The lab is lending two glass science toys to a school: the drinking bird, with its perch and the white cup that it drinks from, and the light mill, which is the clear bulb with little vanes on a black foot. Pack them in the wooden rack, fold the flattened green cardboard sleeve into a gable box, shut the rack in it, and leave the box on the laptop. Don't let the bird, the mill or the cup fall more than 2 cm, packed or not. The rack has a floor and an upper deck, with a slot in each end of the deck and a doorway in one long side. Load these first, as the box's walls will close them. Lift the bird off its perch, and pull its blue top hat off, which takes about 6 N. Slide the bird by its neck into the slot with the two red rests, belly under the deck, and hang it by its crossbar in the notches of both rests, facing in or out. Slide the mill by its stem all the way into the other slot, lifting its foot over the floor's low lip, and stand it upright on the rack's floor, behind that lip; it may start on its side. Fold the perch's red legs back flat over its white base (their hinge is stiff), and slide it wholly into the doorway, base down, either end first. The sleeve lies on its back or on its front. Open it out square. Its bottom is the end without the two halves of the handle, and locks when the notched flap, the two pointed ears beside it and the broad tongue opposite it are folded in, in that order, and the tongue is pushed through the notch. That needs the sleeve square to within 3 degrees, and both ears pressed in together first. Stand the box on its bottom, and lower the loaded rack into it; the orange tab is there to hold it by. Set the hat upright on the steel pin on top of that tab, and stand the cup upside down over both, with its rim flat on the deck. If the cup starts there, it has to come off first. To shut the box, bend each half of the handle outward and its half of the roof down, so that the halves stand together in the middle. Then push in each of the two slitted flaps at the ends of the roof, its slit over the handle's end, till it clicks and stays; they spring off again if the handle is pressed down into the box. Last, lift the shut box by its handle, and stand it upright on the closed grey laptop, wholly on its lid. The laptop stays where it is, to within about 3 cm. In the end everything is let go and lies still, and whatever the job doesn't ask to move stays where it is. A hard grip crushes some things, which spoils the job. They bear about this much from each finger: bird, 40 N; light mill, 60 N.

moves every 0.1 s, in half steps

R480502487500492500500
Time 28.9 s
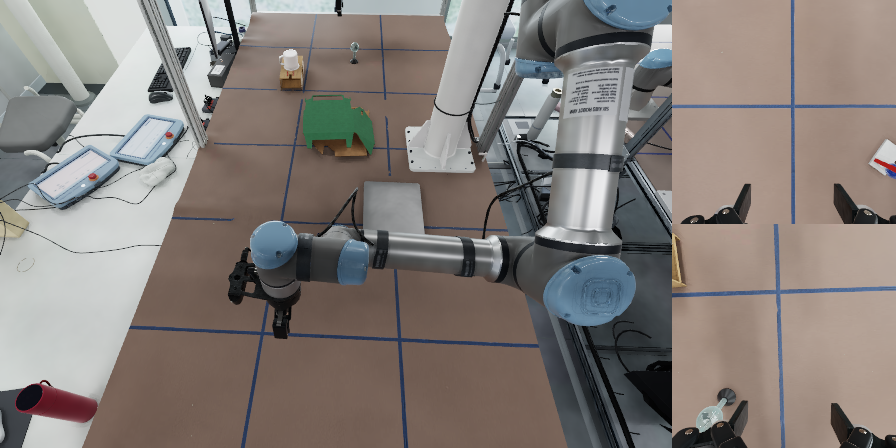C554 R504708735506600504511495599088 L470697327496600502506499600088

R423506452499472502500
R345512390499444502500
R266520312496414502500
R295518330496424502500
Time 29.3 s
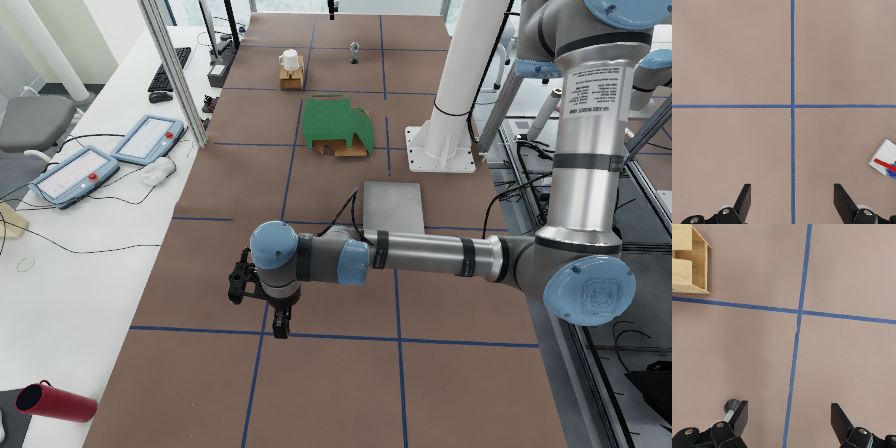C554 R489709725505600505492496600088 L470697327496600502506499600088

R347514364496442502500
R327516311496430502500
R301520243493412502500
R329516272495424504500
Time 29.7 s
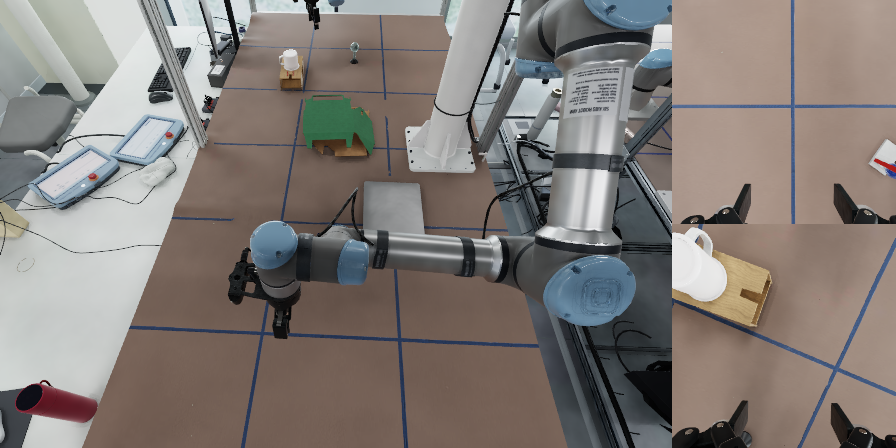C554 R467712703503600504463498593088 L470697327496600502506499600088

R373512320496442502500
R375512287495436504500
R381512266493434502500
R403508303493444502500
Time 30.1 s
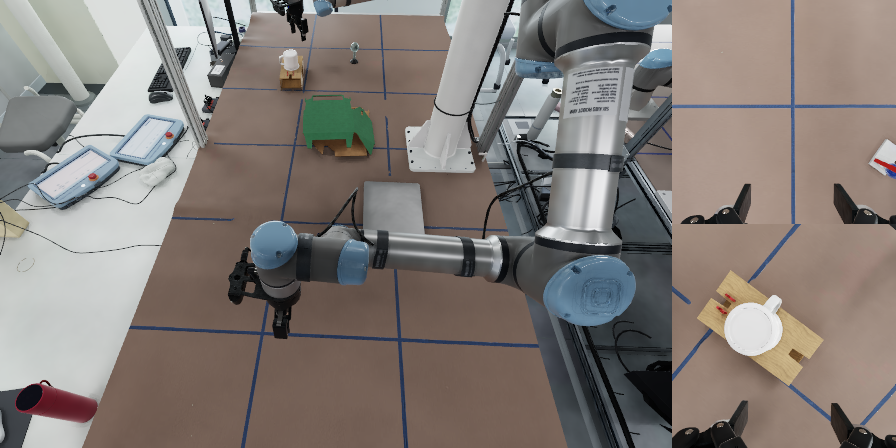C554 R451713677501600502439499579088 L470697327496600502506499600088

R422506325493452502500
R451504383496468502500
R472502428497480500500
R484502458499490502500
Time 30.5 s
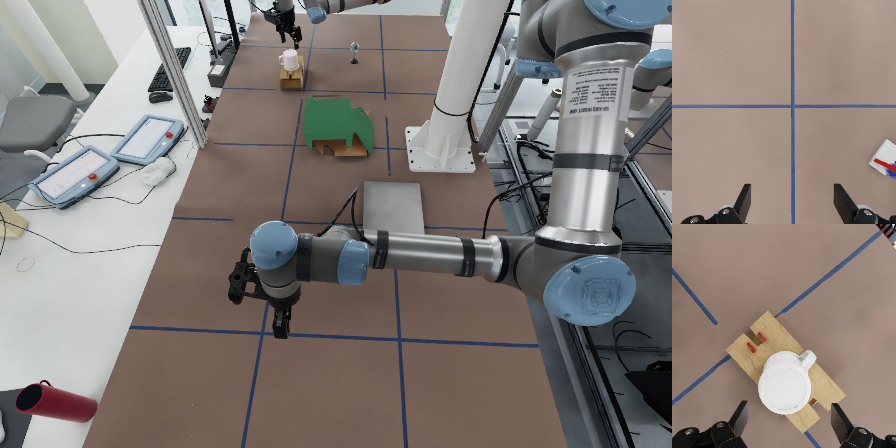C554 R443714661500600500427500569088 L470697327496600502506499600088

R493500480
R496500489
R498500493
R498500496
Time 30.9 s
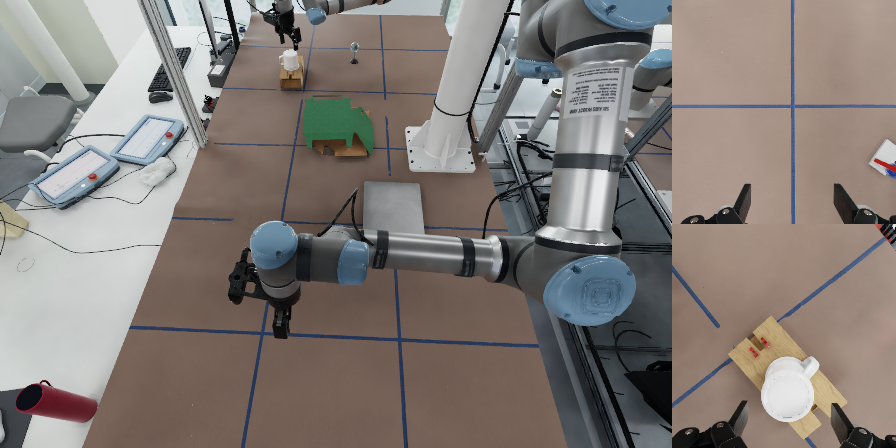C554 R443714659500600500427500568088 L470697327496600502506499600088

hold
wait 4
R500526500500506500500
R500574500500516500500
R503600500500522500500
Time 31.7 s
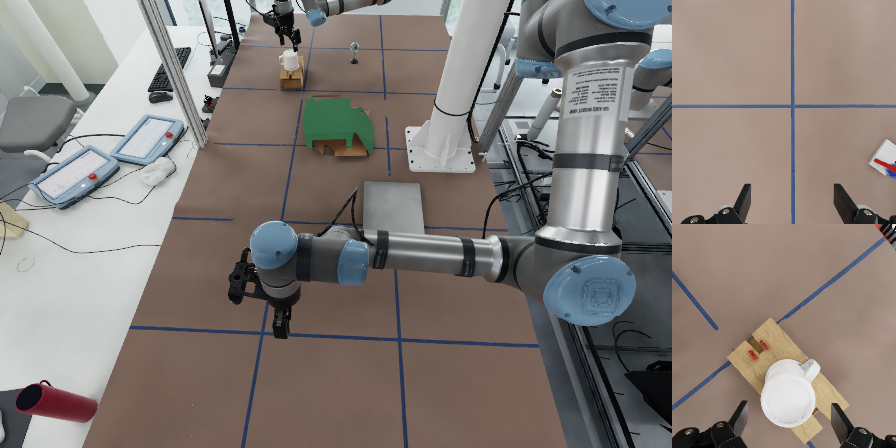C554 R442715659500600500427500569088 L470697327496600502506499600088

R503588500501520498500
R503566502501514498500
R503538502501508498500
R503520502
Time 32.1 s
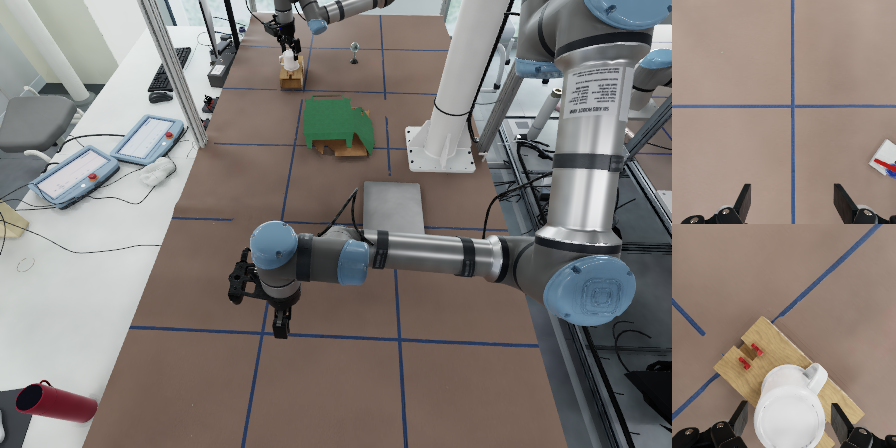C554 R443725659500600500433500574088 L470697327496600502506499600088

R502510501
R502506501
hold
hold
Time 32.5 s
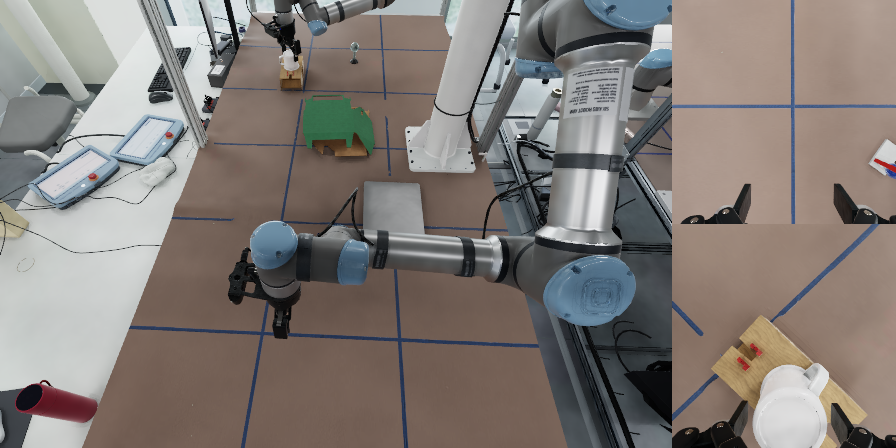C554 R443726659500600500433500574088 L470697327496600502506499600088

hold
hold
hold
R500498500500500500460
R500498500500500500460
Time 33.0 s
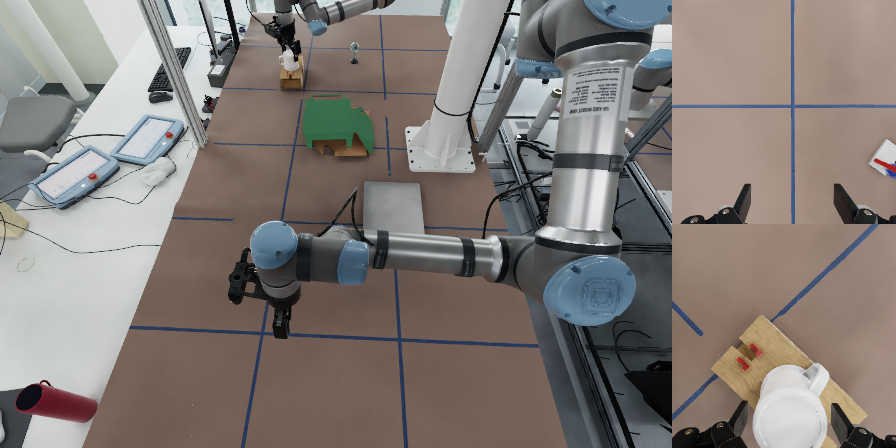C554 R443727659500600500433500574088 L470697327496600502506499600088

R500498500500500500460
hold
R500498500500500500460
R500498500500500500460
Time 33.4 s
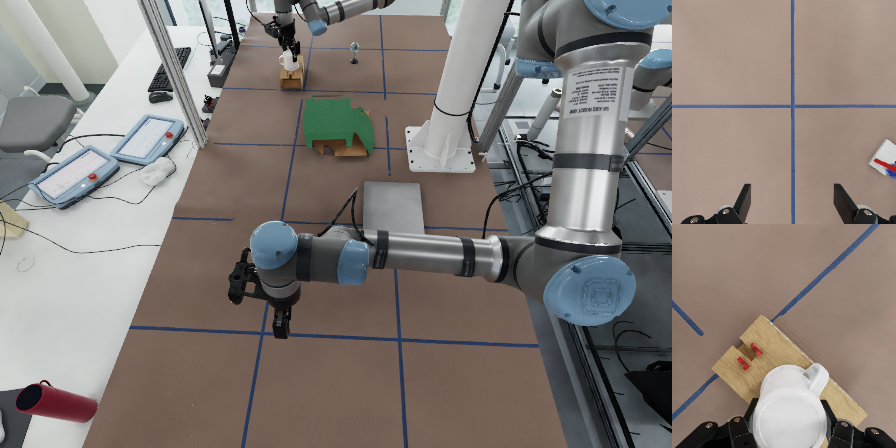C554 R443726659500600501433500574068 L470697327496600502506499600088

R499498502500500500460
R499498502500500500460
R499478502
R500456500
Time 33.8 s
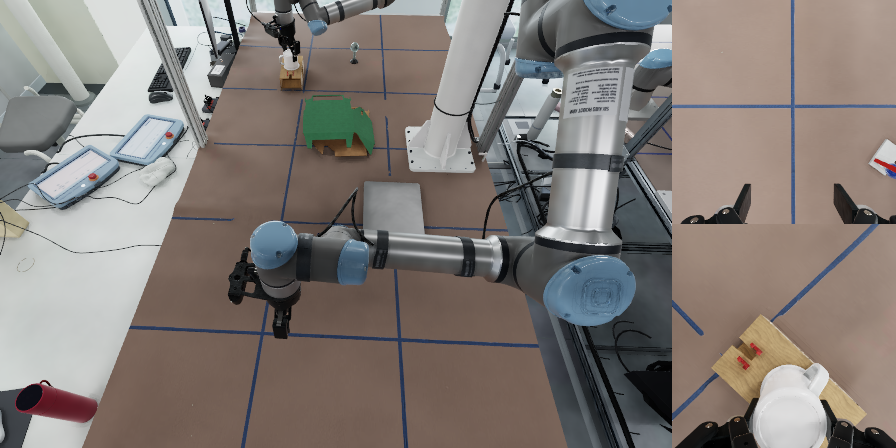C554 R443726659500600501433500574068 L470697327496600502506499600088

R500436500
R500422500
R500416500
R500412497
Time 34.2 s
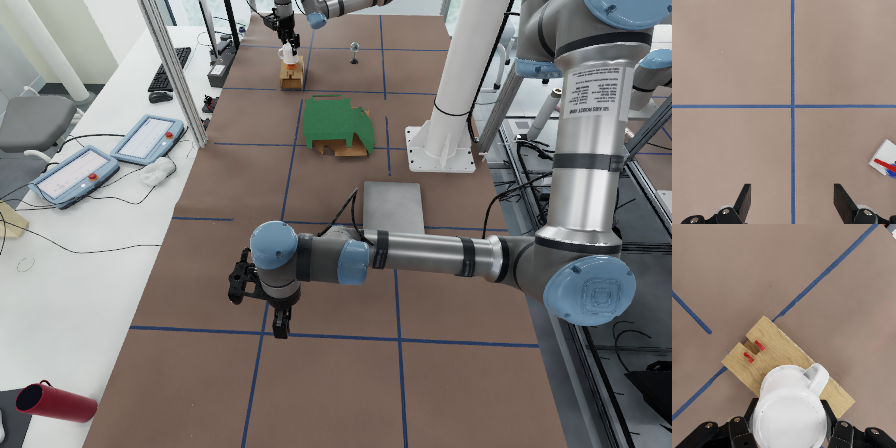C554 R443717659500600501433500575068 L470697327496600502506499600088

R504398531
R509386564
R507408563
R508436552
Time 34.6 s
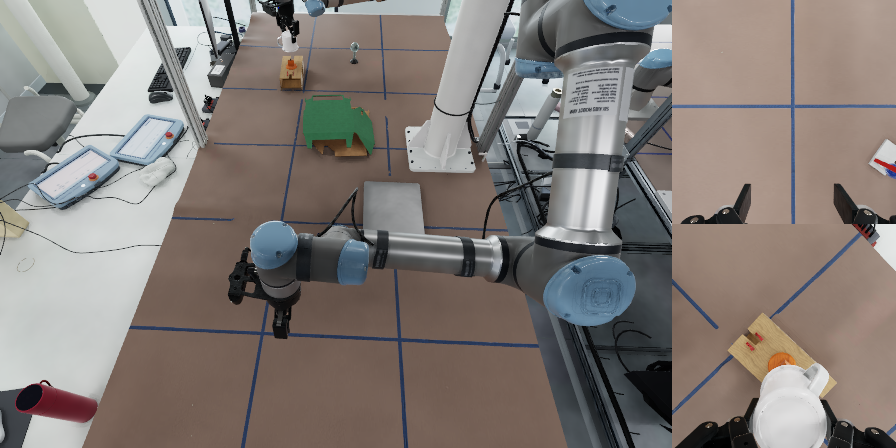C554 R443705664500600501433500574068 L470697327496600502506499600088

R506464532
R504482515
R501492508
R500496503
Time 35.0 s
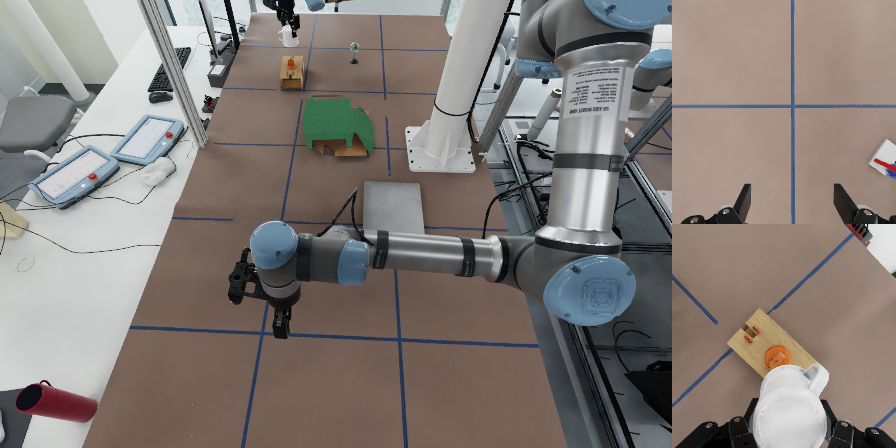C554 R444702667500600500433500574068 L470697327496600502506499600088

hold
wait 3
R503526530
R511574584
R517596613
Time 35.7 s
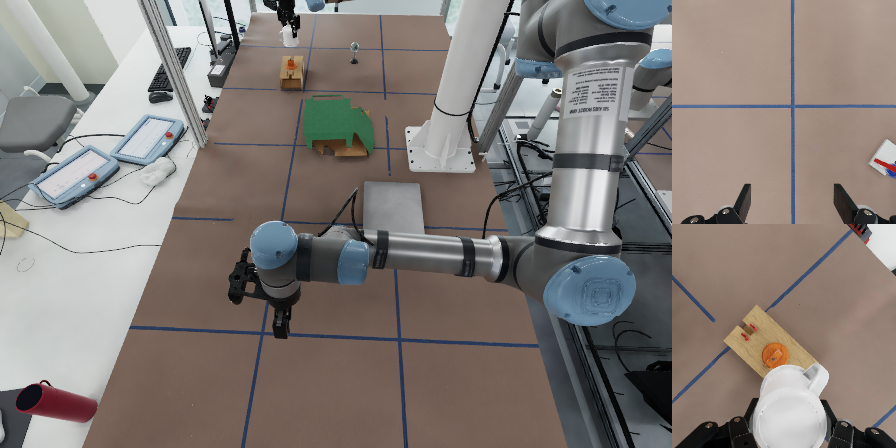C554 R444705671500600500433500574068 L470697327496600502506499600088

R515586602
R513562575
R509536544
R505518524
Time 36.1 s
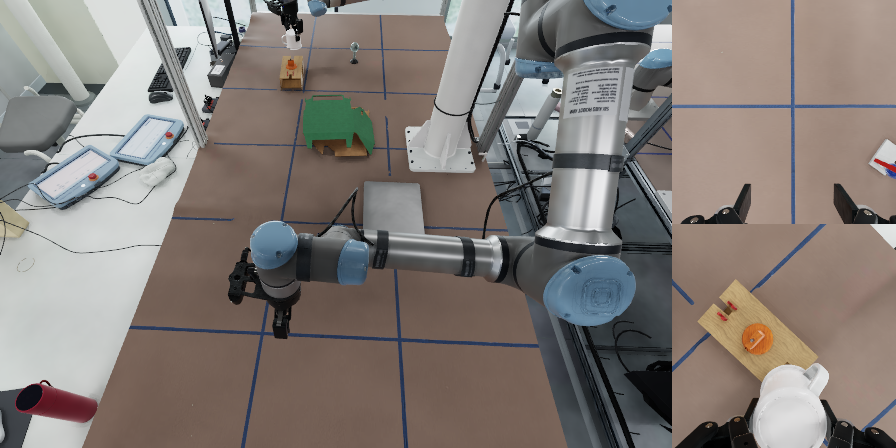C554 R446713681500600500433500574068 L470697327496600502506499600088

R502508511
R501504506
hold
hold
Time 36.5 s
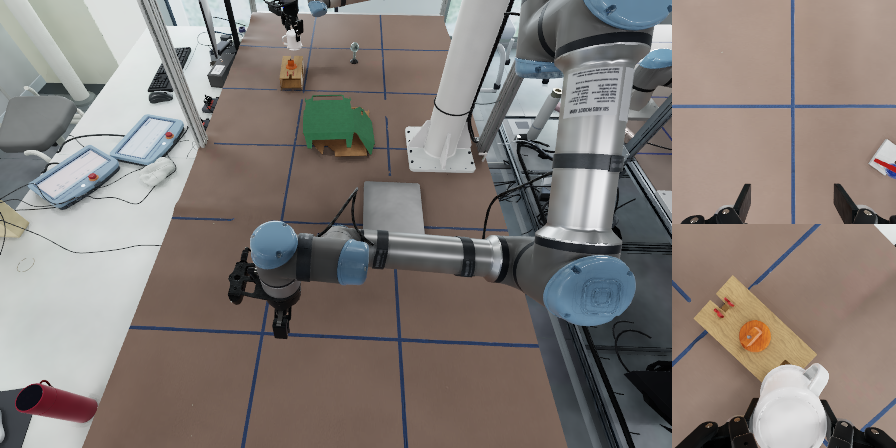C554 R446714682500600500433500574068 L470697327496600502506499600088

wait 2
R498514519
R496556572
R502608642
R518652705
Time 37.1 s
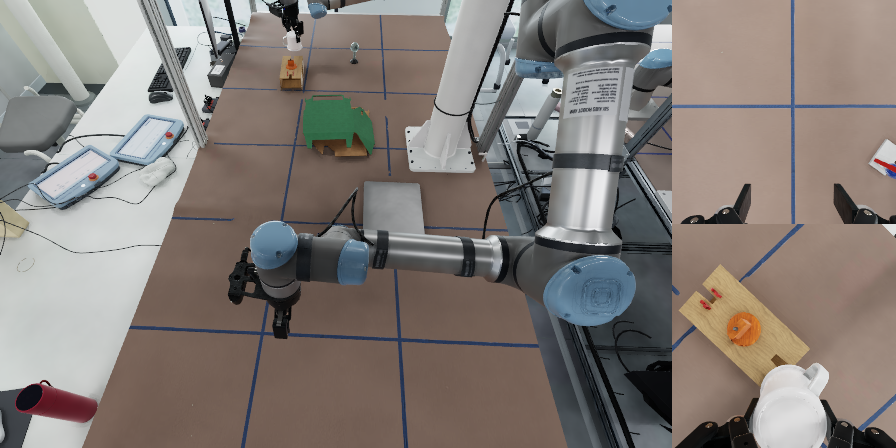C554 R446720689500600500433500574068 L470697327496600502506499600088

R519632677
R537634686
R540608656
R533578613
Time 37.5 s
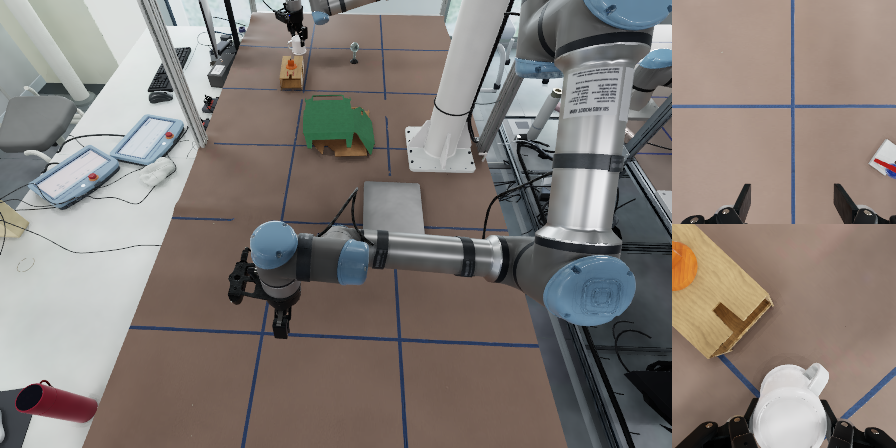C554 R448734709500600500433500574068 L470697327496600502506499600088

R524550574
R514528541
R508514519
R504506508
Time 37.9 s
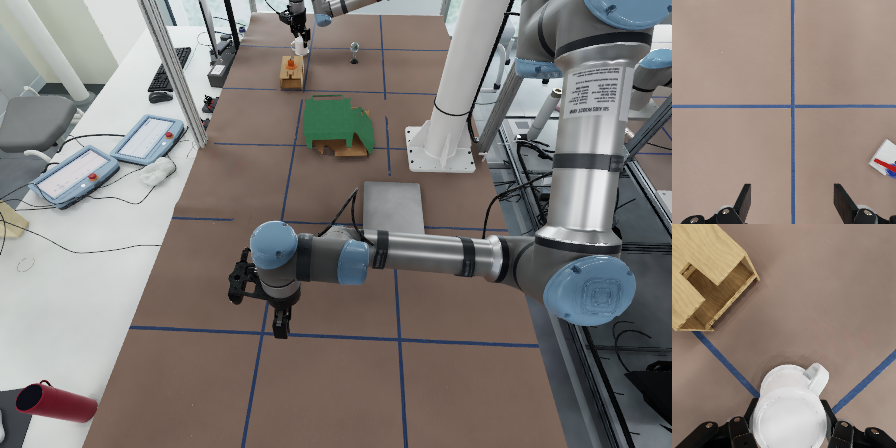C554 R451740718500600500433500574068 L470697327496600502506499600088

R502502504
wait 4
R498502499
R498504499
R498506499
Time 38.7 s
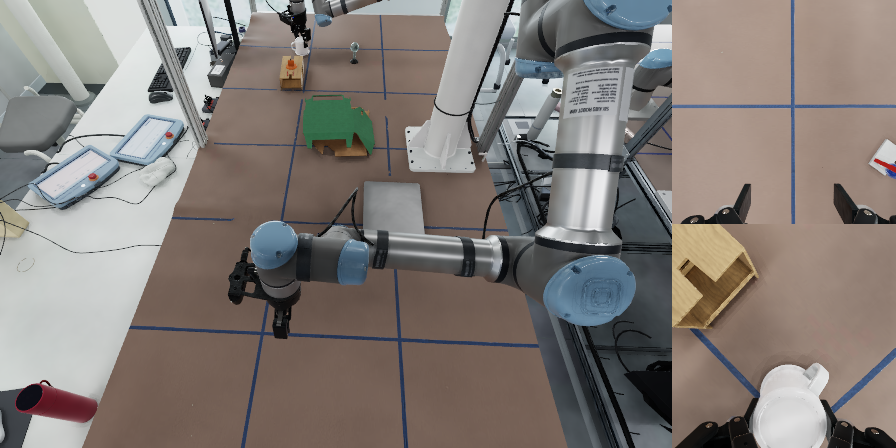C554 R452741719500600500433500574068 L470697327496600502506499600088

R500506497
R498508496
R496508495
R496508495
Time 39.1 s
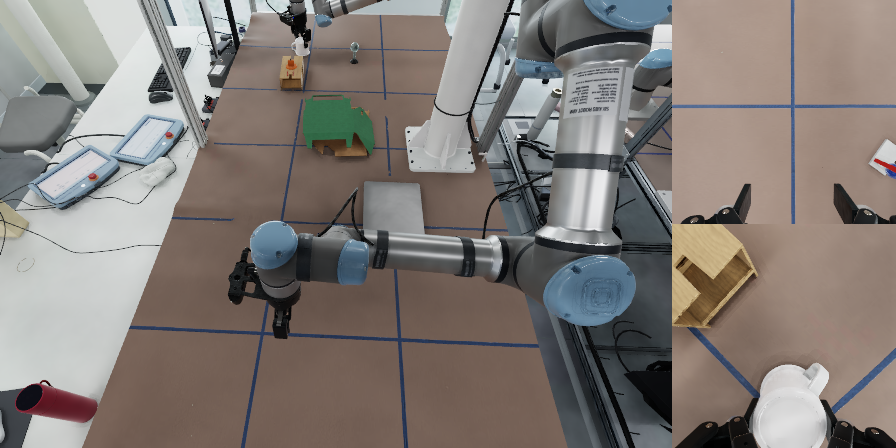C554 R452741719500600500433500575068 L470697327496600502506499600088

R496508495
R498508496
R498508496
R498510496
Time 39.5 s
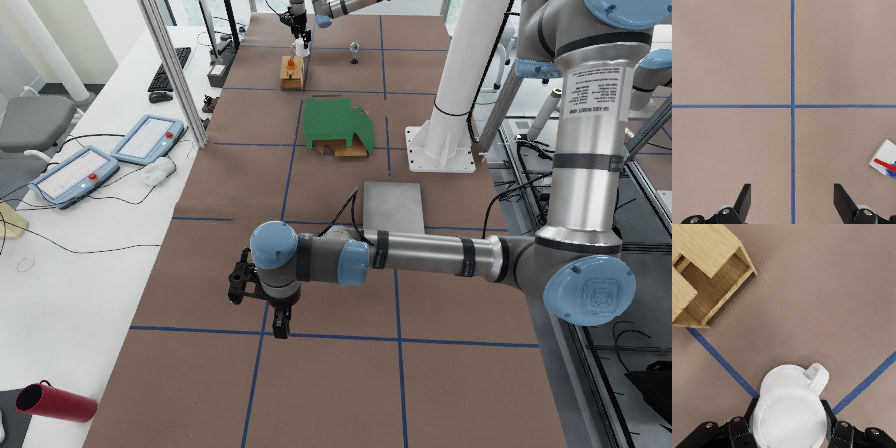C554 R452742719500600500433500575068 L470697327496600502506499600088

R498510496
R498510496
R496508495
R496508495
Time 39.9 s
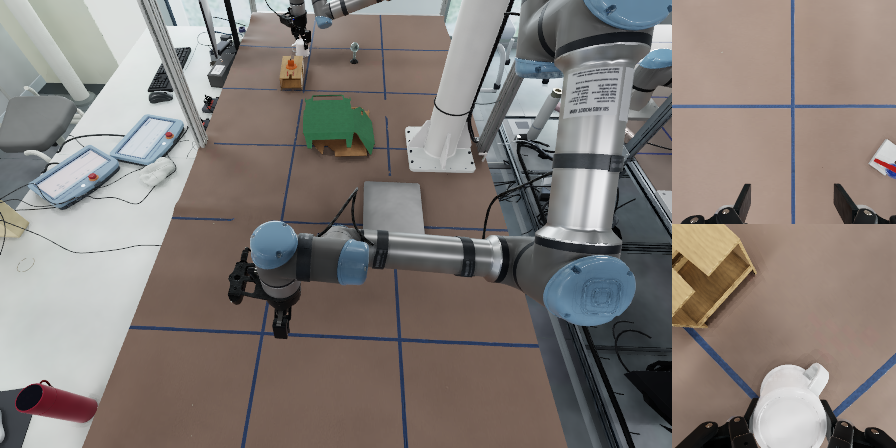C554 R452743719500600500433500575068 L470697327496600502506499600088

R500500500
R500500500
R502498501
R503496500
R500494500
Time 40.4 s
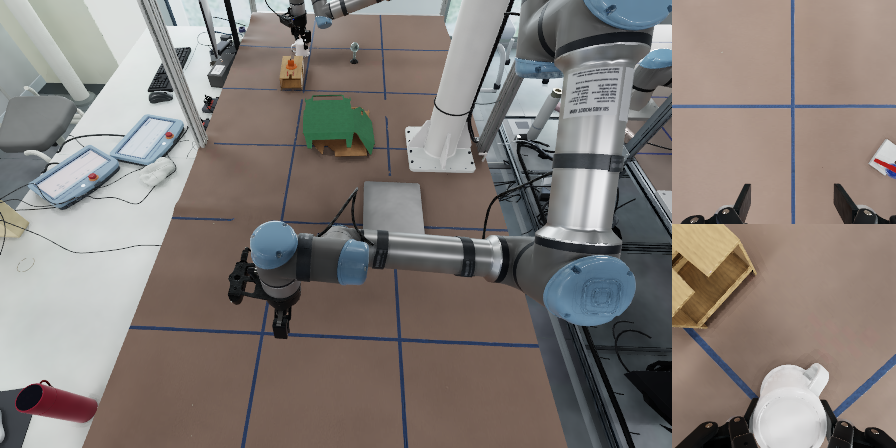C554 R452743719500600500433500574068 L470697327496600502506499600088

R500494500
R500496500
hold
hold
hold
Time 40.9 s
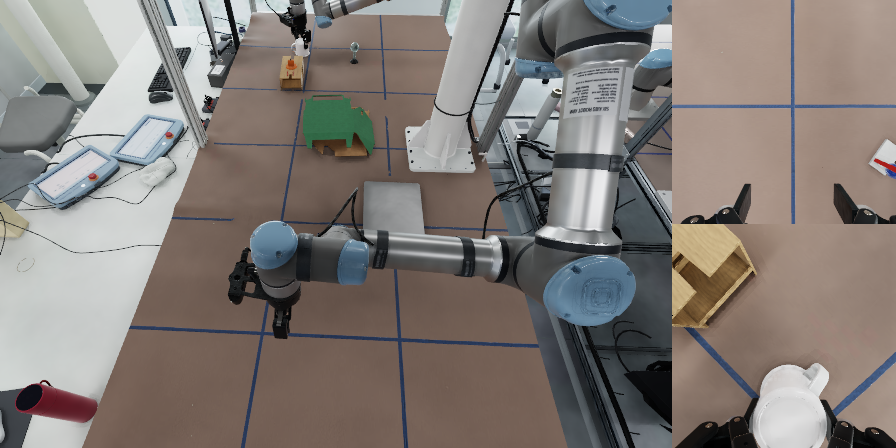C554 R452743719500600500433500574068 L470697327496600502506499600088

R498498499500500500520
R498498499500500500520
R498500499500500500520
R498500499500500500520
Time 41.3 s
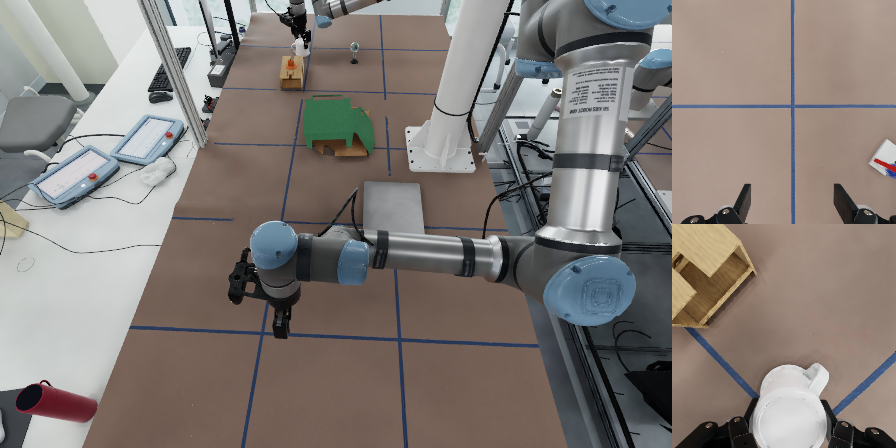C554 R452743719500600500433500574076 L470697327496600502506499600088

R498452499500500500519
R500404500500500500505
R524382491497514508500
R552376487495530514500
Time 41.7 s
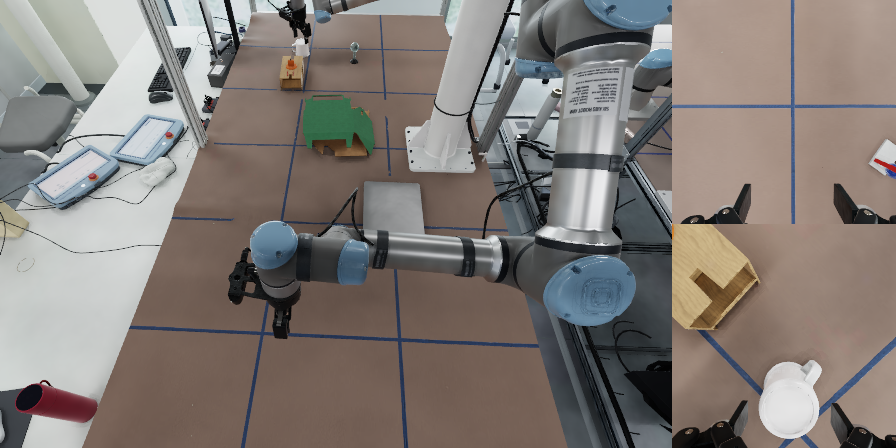C554 R452734719499600500434499575088 L470697327496600502506499600088

R576380480493542520500
R592388475490552523500
R599392472489556527500
R603394470489558527500
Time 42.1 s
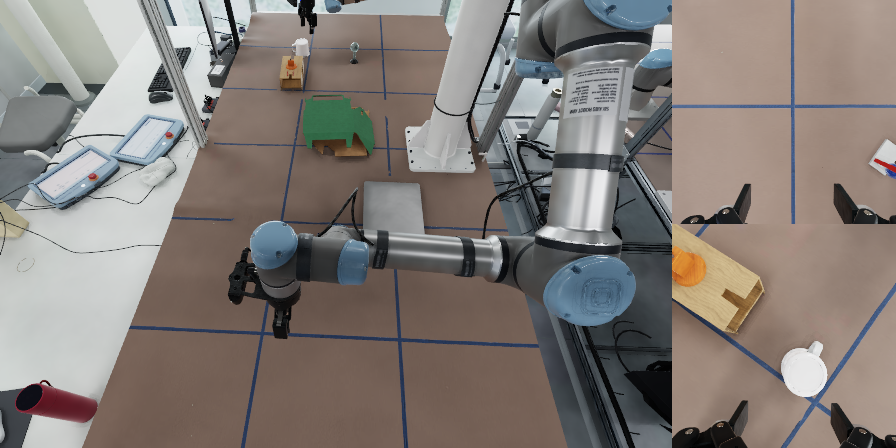C554 R460722716492600498448497585088 L470697327496600502506499600088

R604394469488558529500
R604394469488560529500
R580418478491546521500
R555444484494532515500
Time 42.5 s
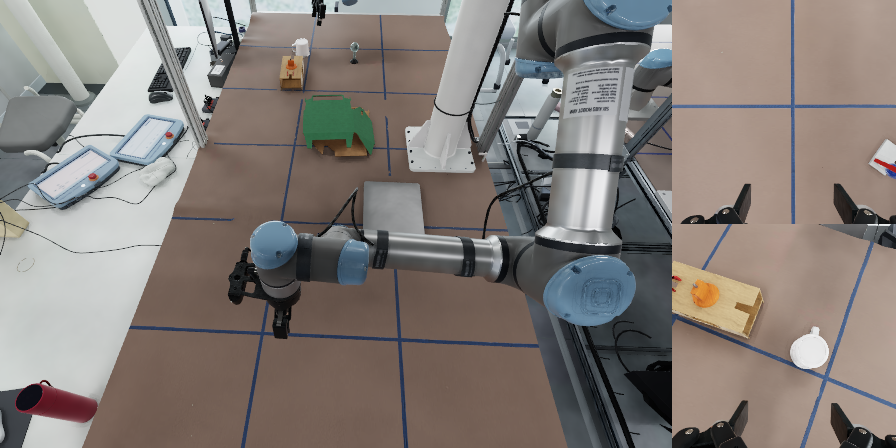C554 R473709713479598497472497596088 L470697327496600502506499600088

R532468491496518509500
R516484495498508503500
R507492498
R503498500
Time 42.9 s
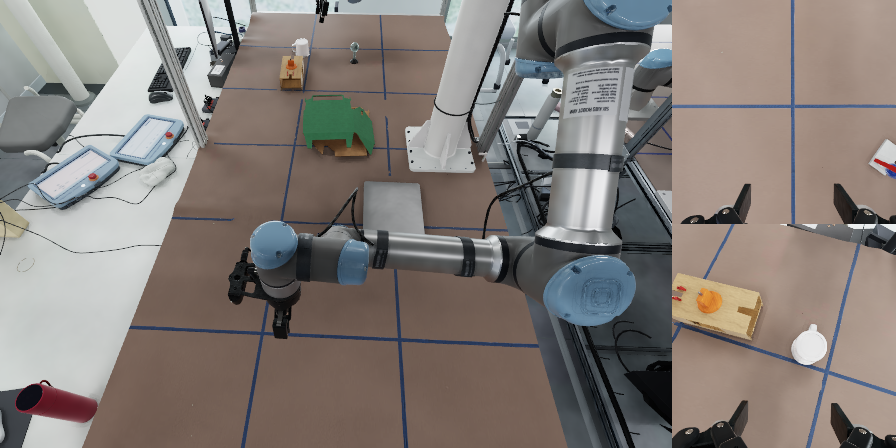C554 R476705712476597497477497597088 L470697327496600502506499600088

hold
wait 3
R507510498
R529530492502504501500
R563558483504508501500
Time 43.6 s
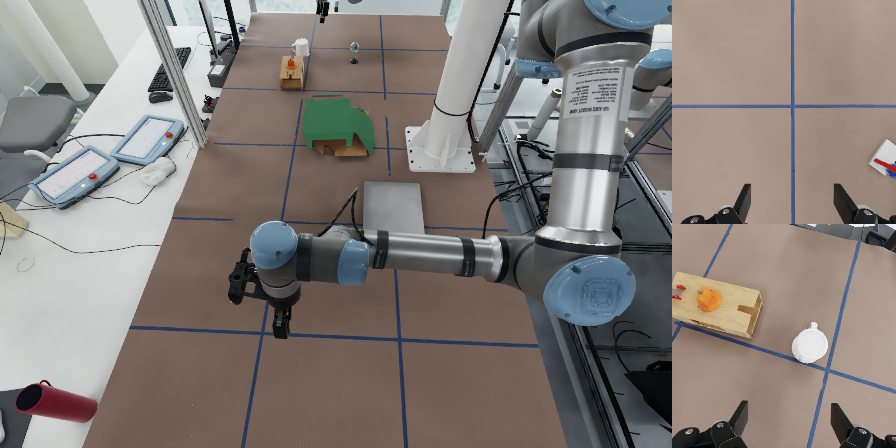C554 R478707711476597497478497598088 L470697327496600502506499600088

R602582472506512505500
R639598462506516505500
R669598455506520509500
R687584452502522511500
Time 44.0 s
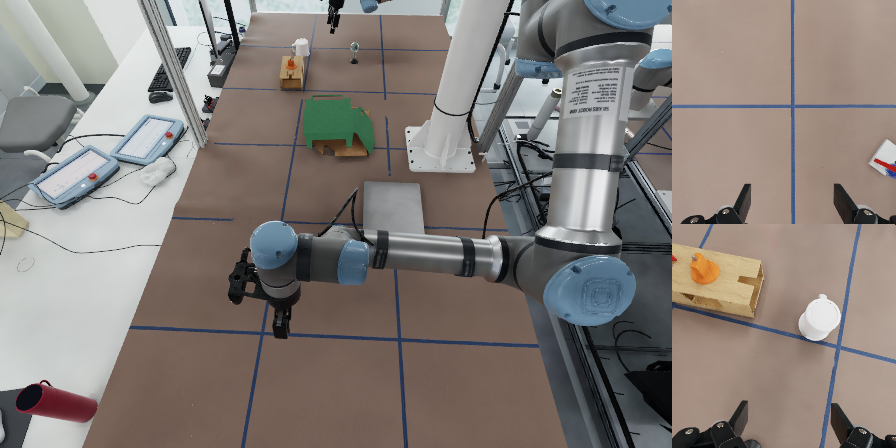C554 R493718708475597502485494599088 L470697327496600502506499600088

R693562448496524515500
R686534448492522514500
R667508451489522514500
R638490457488518513500
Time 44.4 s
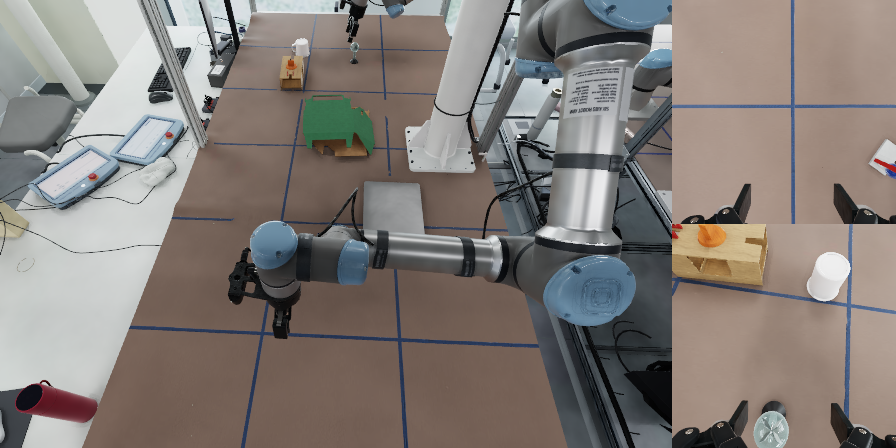C554 R515724702469595502494496600088 L470697327496600502506499600088

R602484465489514512500
R565484477491510508500
R536488485494506505500
R519492492
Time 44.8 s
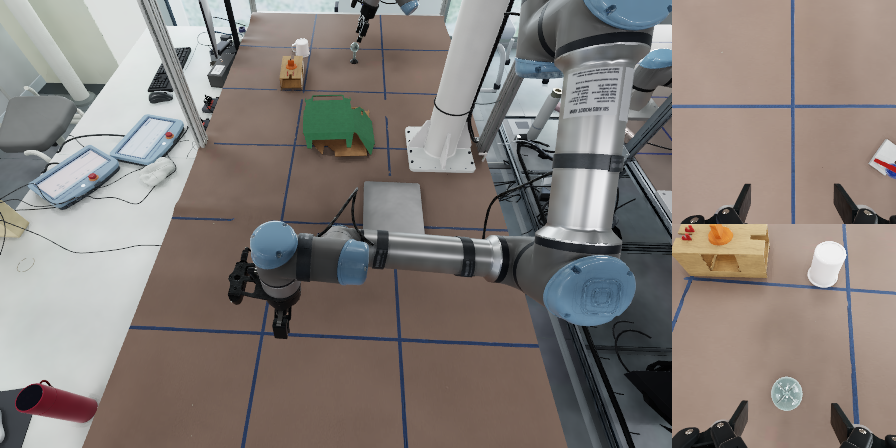C554 R525723699466594500499499600088 L470697327496600502506499600088

R509496494
R504498495
R502498497
hold
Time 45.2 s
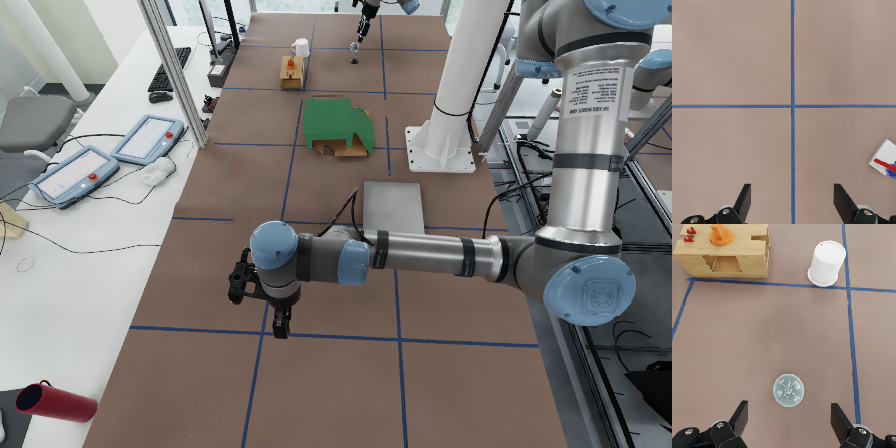C554 R525722698466594500500500600088 L470697327496600502506499600088

hold
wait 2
R489526502
R470576503
R462602501
